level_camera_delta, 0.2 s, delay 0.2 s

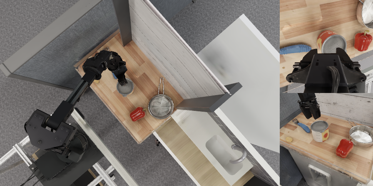R -67 773 101, 17 94 -29, 45 -33 -83, 40. Camera 860, 1 100 6, 100 -1 0

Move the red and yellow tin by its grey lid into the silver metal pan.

R499511501499500501499
